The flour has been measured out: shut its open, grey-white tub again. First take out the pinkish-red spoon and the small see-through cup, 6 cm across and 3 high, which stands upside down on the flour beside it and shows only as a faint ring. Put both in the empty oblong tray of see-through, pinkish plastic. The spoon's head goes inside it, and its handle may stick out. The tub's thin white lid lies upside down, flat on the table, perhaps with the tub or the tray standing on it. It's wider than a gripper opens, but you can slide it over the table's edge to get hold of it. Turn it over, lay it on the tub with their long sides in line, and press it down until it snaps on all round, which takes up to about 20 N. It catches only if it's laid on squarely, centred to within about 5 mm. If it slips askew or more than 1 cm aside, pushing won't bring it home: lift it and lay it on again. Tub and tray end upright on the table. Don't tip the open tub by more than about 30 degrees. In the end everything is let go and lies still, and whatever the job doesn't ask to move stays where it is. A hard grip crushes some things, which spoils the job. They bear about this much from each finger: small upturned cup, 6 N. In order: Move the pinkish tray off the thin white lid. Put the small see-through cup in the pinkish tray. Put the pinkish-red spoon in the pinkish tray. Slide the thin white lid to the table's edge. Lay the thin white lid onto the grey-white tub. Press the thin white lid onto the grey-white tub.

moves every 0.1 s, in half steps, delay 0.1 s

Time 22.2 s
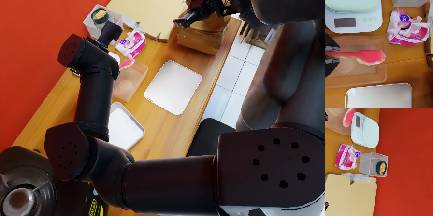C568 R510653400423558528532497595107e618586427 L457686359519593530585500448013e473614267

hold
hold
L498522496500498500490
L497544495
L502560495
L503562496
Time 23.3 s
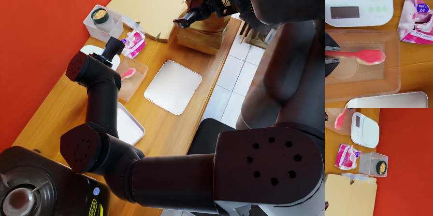C568 R510653400423558528532497595107e618586427 L457703358519593530586500448013e478620270

L502504499498500501512
L503500501500500500509
hold
hold
hold
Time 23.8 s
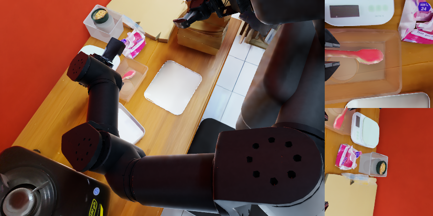C568 R510653400423558528532497595107e618586427 L457704358518594530586500448023e478620270

hold
R499508498504492496500 L500484500
R498514496508484494500 L500468500
R494524496514468488500 L500432500502498499500
R493538495520454478500 L500404500
R491542500524446477500 L518416487511484490500
R487540496525444478500 L537440472516472483500
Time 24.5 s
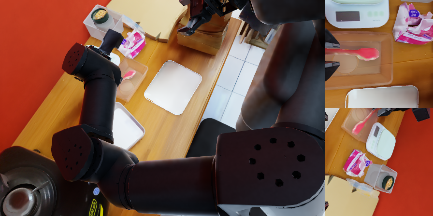C568 R510662396427567509496482598107e616588427 L459688357520592534588498453023e477620262

R487542497525444478495 L561480444520460472500
R484540490523444479495 L581498439525452465500
R485542492522446478494 L586510427526448462505
R487542487521444476500 L587510429528448461505e627592382
R487542487522444478500 L586512425525446461505e652582388
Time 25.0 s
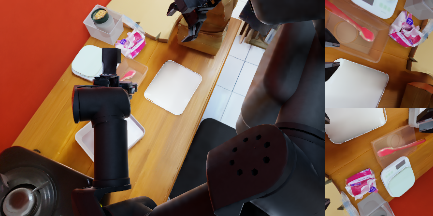C568 R509674395442581493447469579101e611599426 L475685344523578558597481487025e489631239

R488544486522442478500 L589516424524444459500
R490548485523442475500 L586516421525446461500
R489548488523442475500 L585514424525446461500
R488548486521442476495 L586516423525446461500
R489548492524442477495 L588516422525446461500
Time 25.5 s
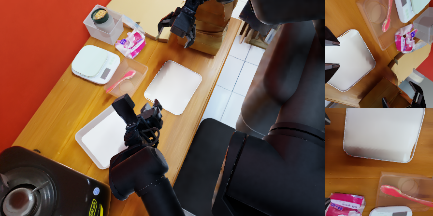C568 R508686392469594487409474532100e599607426 L494686328511553584583448522028e530640215

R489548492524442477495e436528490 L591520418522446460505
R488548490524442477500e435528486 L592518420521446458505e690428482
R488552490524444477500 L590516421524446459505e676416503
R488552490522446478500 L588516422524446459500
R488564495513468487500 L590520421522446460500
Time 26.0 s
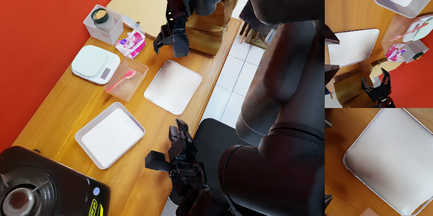C568 R507700390495600499403495477095e584613423 L514688310482532593545419537033e574626208

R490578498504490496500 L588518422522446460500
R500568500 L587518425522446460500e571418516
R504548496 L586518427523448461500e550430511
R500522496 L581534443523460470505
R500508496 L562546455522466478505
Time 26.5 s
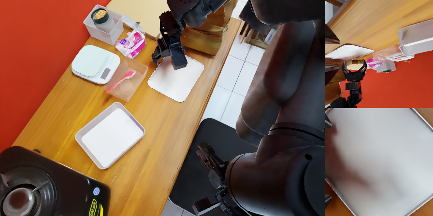C568 R506714390499600503405500468095e576618419 L534691292449522583500403526035e594609213

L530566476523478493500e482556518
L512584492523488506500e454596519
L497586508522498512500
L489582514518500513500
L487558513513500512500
